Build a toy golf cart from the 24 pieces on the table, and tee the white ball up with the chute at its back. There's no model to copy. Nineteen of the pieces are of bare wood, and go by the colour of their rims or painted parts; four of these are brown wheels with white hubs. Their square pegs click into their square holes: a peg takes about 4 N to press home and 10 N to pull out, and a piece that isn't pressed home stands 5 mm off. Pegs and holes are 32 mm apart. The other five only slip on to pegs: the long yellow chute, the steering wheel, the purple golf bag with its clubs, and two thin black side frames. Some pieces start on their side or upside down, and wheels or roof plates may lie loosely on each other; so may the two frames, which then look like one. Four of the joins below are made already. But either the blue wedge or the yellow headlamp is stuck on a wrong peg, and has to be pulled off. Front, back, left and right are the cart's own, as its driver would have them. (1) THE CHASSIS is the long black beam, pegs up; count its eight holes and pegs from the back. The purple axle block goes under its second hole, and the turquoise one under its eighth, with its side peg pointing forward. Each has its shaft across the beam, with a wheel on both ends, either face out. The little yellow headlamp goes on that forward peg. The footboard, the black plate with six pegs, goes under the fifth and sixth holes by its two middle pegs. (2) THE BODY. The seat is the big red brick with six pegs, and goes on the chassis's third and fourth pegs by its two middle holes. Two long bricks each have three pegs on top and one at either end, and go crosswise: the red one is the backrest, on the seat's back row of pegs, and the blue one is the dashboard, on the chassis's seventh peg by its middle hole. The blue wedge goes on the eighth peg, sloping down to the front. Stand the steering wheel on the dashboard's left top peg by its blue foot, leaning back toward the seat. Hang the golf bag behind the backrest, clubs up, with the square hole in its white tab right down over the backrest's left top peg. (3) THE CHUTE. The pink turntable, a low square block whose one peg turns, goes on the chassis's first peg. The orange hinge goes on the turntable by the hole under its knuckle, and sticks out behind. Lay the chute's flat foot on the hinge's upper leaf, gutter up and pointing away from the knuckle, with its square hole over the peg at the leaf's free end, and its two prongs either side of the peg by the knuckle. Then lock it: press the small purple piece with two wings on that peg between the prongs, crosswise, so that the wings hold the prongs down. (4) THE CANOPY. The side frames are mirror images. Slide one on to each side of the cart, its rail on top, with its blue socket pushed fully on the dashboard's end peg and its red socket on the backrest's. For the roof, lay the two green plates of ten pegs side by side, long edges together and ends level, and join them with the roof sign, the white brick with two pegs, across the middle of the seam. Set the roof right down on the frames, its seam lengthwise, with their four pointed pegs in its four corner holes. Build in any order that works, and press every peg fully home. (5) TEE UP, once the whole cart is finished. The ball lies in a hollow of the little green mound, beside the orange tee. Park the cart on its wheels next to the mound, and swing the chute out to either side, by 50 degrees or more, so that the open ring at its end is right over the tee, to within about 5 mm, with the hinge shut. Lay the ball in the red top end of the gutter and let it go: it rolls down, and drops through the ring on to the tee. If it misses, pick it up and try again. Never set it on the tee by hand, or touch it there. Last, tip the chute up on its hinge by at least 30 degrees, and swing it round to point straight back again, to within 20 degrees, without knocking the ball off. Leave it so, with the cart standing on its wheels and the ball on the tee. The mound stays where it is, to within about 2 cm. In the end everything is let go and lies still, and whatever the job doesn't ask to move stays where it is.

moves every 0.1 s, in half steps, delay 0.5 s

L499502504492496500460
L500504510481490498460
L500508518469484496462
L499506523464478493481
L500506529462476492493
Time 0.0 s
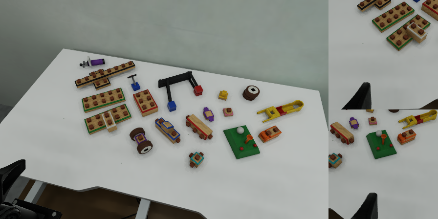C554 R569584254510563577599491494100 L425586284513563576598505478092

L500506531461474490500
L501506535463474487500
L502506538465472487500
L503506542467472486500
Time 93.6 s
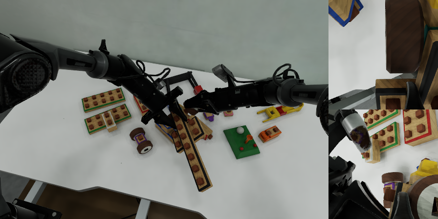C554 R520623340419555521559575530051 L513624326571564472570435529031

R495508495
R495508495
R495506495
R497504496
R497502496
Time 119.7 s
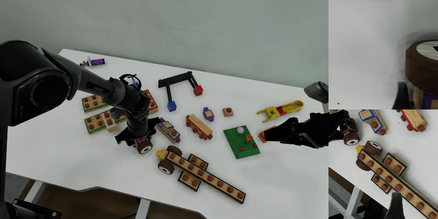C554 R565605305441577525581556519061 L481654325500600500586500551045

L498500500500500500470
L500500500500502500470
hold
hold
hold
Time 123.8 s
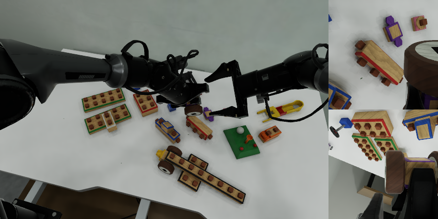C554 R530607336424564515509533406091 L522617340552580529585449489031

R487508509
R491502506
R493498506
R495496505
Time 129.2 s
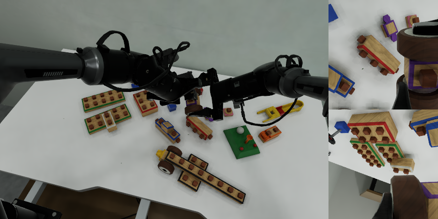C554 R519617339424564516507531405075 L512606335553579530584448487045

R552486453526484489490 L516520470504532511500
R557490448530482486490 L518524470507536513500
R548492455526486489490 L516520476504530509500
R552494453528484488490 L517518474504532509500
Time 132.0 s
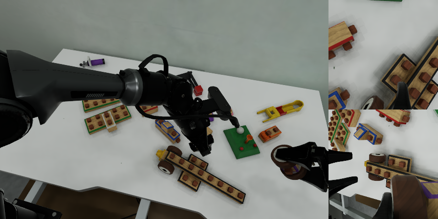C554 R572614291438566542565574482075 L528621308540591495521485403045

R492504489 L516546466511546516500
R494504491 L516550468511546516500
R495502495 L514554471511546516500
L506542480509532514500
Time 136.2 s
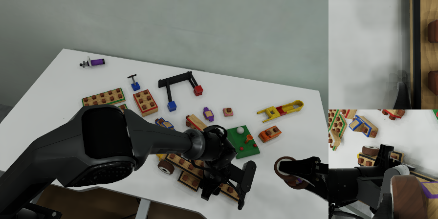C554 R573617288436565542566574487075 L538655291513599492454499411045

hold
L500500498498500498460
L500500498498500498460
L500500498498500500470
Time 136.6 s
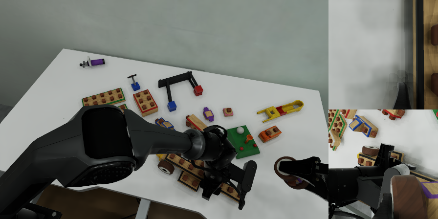C554 R573617288436565542566574487075 L539655292514599492454500411045

L498500500500498500470
L498500500500498500470
hold
hold
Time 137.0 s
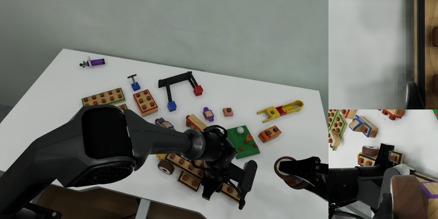C554 R573617288436565542566574487075 L539655292515599492454500411031

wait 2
R514498499493504506490 L494474501
R527496501486508509490 L492446502
R524494505480514510490 L476428511498498498490
R515496511476516511490 L464414522497498495490
R505496513476516511490 L452416526496498493490
R499498516476516511490 L446426536494498491490
R493498518476516511490 L447432539493498487490
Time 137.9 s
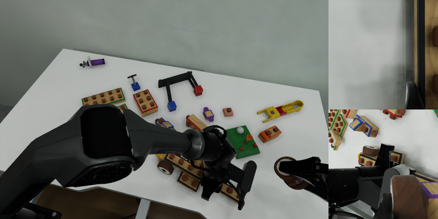C554 R574616288435564540563575482075 L538652291515599492454499411031

R489498518476514511490 L449436541493498485490
R488498521476516511490 L450440545492496481490
R486498523474516511490 L451442551491494477490
R486500523476516511490 L454448552491494475490
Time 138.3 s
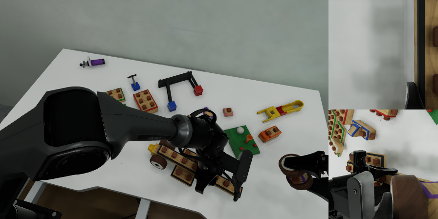C554 R575616289434565537555576466075 L530641295519598489457498410031

R485500526476518511490 L457452558488494472490
R483500528474520511490 L458454562488492470490
R485500528478518511490 L466458552489494474490
R482502530474522511490 L468460553486494470490
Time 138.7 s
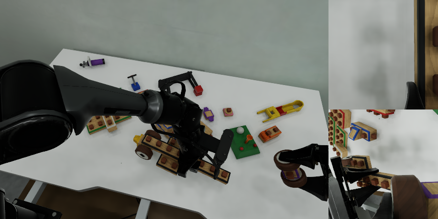C554 R572616291432565533548574453075 L521634301526595484460496408031

R477502535470524512490 L469460557483494467490
R486502529479518508490 L483466536487498474490
R482502532477520509490 L512472530487496474490
R477504535474522511490 L542478524485496475490
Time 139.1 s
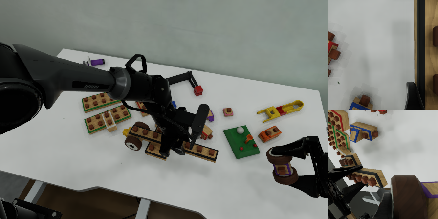C554 R568617293429565528538569438075 L513629312541589481467495406031

R467506539468526515490 L542480514487500478490
R466508542464528515490 L526482507493502487490
R462508543464528515490 L512484500496504493490
R460508543464528515490 L506484499499504494490
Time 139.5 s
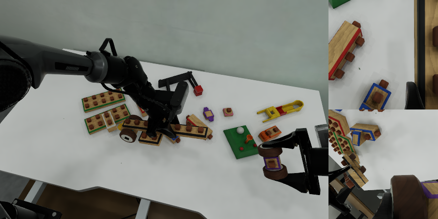C554 R563617296427563525527561426075 L509625320554581478472492404031

R458510543464528515490 L506484499499504496490
R456512546464528515490 L506486499499504496490
R454514546464528515490 L506488499
R450516547464528515490 L502492500
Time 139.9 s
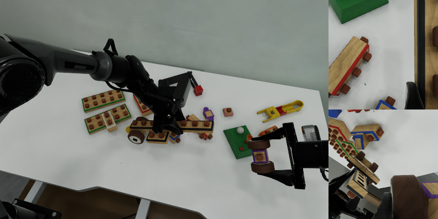C554 R555619301423560521510544411075 L514625322561575475473489404031

R446518548464528515490 L502494500
R443520549464528515490
R442526547468526515490
R448526543474522511490
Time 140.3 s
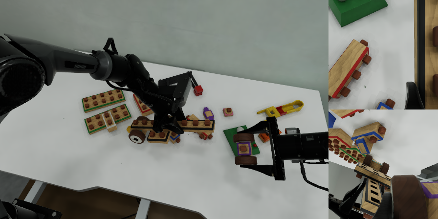C554 R547621306419556518495523403075 L514623322561574474472489405031

R455524538479520508490
R468518531485516505490
R473510528491512504490
R477504527494508501490
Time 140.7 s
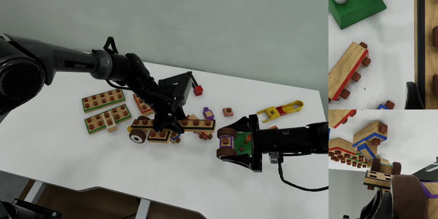C554 R536625311416552517481502402075 L514623322561574473472489405031

R479500525496508501490
R480498524498506500490
R484498522498506500490
R484498522500506498490
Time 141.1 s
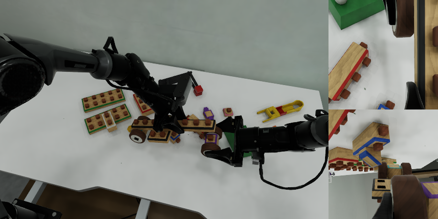C554 R531628313415550517476492403075 L514623322561574473472489405031

R486498521500506498490
R486500521500506498490
R491498518
R497498515
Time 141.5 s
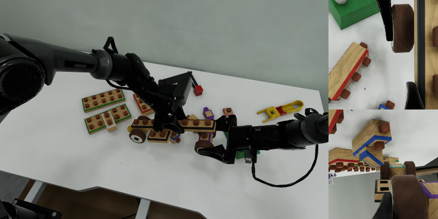C554 R527629315415550517475490404075 L514623322561574473472489405031

R501498514
R501498514
R501498514
R501498514
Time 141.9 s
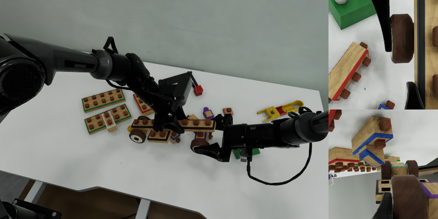C554 R524629316415550517474489404075 L514623322561574473472489405031

R502498512
R502498508
R501498504
hold
hold
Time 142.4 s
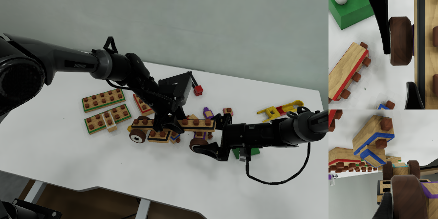C554 R524629317416550518473489404075 L514623322562574473472489405031

hold
R496492501
R494484501
R494482501
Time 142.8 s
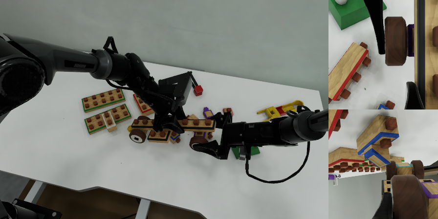C554 R524629318416551519472489405075 L514623322562574473472489405031

R496482503
R498488502
R500494500
R500496498
R500496498
R500496498
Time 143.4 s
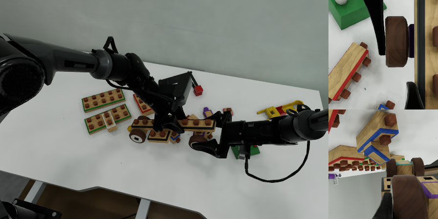C554 R524627318416550519471489405075 L514623322562574473472489405031

R500498498
hold
hold
hold
hold
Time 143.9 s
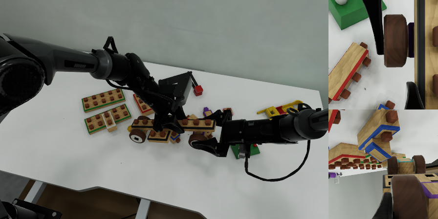C554 R524626319416550520471489405075 L514623322562574473472489405031

hold
hold
R498496500
R498494500
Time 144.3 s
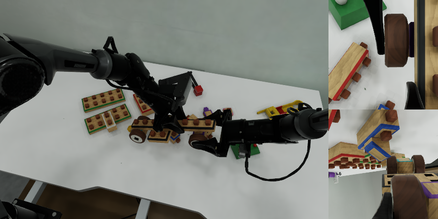C554 R524626318416550519472489405075 L514623322562574473472489405031

R496492503
R496490503
R498492502
R500496500
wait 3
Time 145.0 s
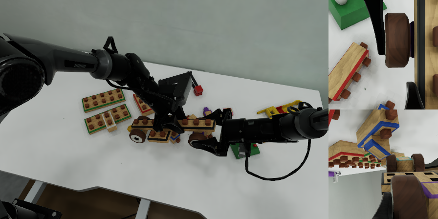C554 R523625319416550519472490405075 L514623322562574473472489405031

R491474508504500507490 L496520491497502505490
R485452515506500511490 L492536483495504507490
R484454513506500511490 L491534484495504507490
R481446516509498514490 L489544478494506509490
R477438519514498518490 L486558472493506514490
R481442518511498516490 L486556472493506514490
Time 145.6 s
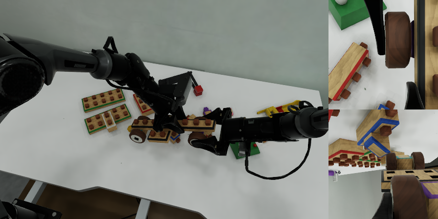C554 R523624319416551519472489405075 L514623322562574473472489405031

R481444516511498516490 L486554472493506514490
R486458511509498513490 L489542478494504509490
R489468506506498511490 L491532484495504507490
R491474504506500509490 L491526487495504507490
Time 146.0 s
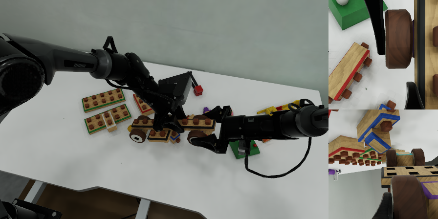C554 R523623319416550520471489405075 L514623322562574474472490405031

R493480504504500507490 L494522489497502505490
R494486501501500506490 L494518491
R496490499 L494514493496502503490
R498496498501500504490 L497508496498500502490
R499500496 L498504498
R501504494498500502490 L498502500498500500490
R501504494
R501504494
R499504494
R499504494
R499504494
R501504494
R499504494
R499504494
R499502496
R499502496
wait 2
R500502498500500500514
R500502498500500500512
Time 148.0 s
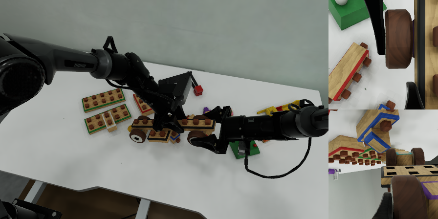C554 R523623319416550520472489405075 L514623322562574473471489405031

R500500500500500500509
hold
hold
hold
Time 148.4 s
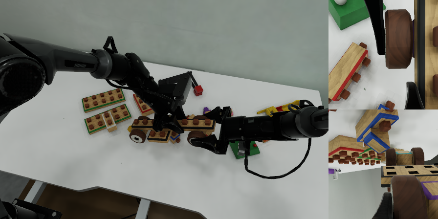C554 R523623319415550519472489405077 L514623322562574473471489405031

hold
hold
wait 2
R526486497 L473492508
R551472490 L446484517
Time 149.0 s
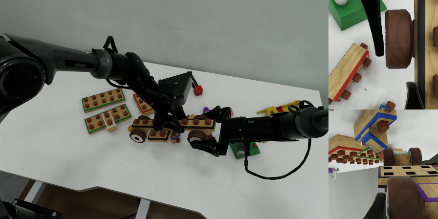C554 R522623318415549519472489405086 L514623322562574473471489405031

R547472490 L450484514
R555478479 L470492494506502507490
R566486472 L489502474509502513490
R579486467 L498508460512502518490
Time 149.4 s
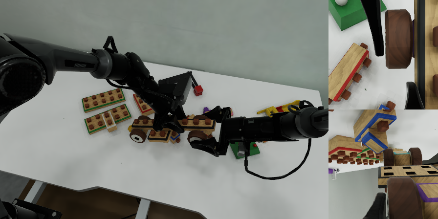C554 R523623319415549519471488405086 L514623322562574473471489405031

R558490474 L500506469509502514490
R534472479509488494500 L509518463514500520490
R519454482518480490500 L519532451518498527490
R511454485520480490500 L519532453517498525490
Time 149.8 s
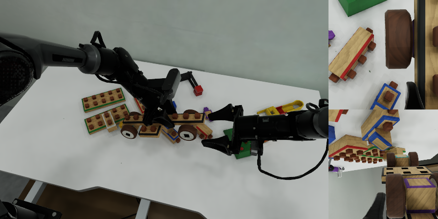C554 R533620317416549521470489405086 L507622324560576475474490404031

R514462489524478489500 L519540453515498523490
R517472492526478489500 L518550458517496523490
R517476492526478489500 L517554462517496523490
R519478492526478487500 L512570471514498518490
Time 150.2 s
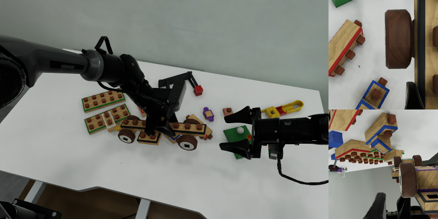C554 R541616314416551518475494403086 L509626316549585481474493404031

R519480492526478487500 L507582482509498513490
R519480492528476486500 L502590491508500509490
R513486495521482492500 L501562496507500505490
R515484493524480489500 L501530496
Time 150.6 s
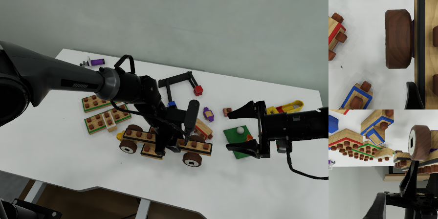C554 R543612313417554516484505401086 L512632309539591487476497403031

R519484492532476485500 L502506498
R525482491539470482500
R527482490541468479500
R527484490541466479500
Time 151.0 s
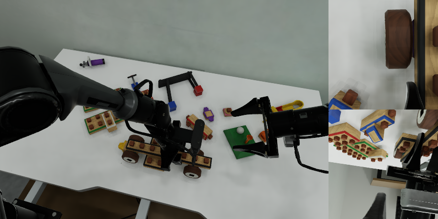C554 R545610312419557514495517402086 L513646306532594491477498403031

R527484490541466479500
R529486490541466479500
R529486490541466479500
R527488490541466479500
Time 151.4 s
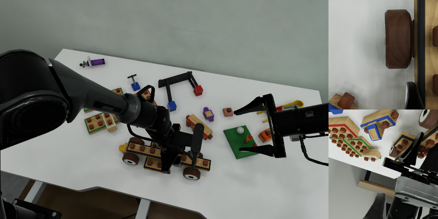C554 R548609311422562513512535407086 L513647306532594492477499403031

R527488490541466479500
R529490492541468479500
R529490492540468477500
R529492492540468477500
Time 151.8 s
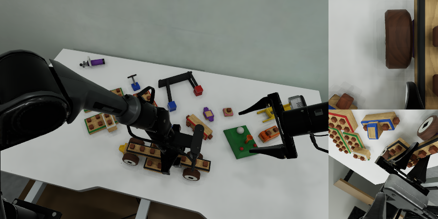C554 R552607309426566513530549418086 L513647306532594492477500403031

R531496492540468477500
R531498492540468477500
R531500490540470476500
R521500492527480482500
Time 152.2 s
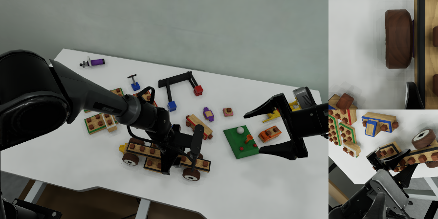C554 R555606308430570514548561437086 L513647306532594492477500403031

R521500494525480485500
R521500494525480485500
R521500494525480485500
R521500494527480482500
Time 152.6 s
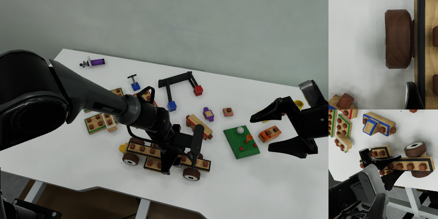C554 R559605307435574518564566462086 L513647306532594492477500403031

R523500491529478482500
R521500492527480482500
R517500494518486488500
R512500498511492492500
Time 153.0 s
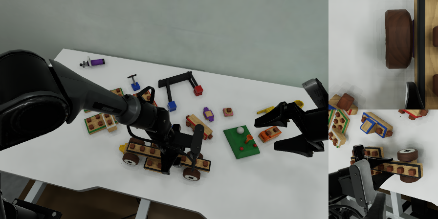C554 R562605306437575521571566478086 L513647306532594492477500403031

R508500498507496494500
R505500497505498495500
R508500498503498495500
R508500498
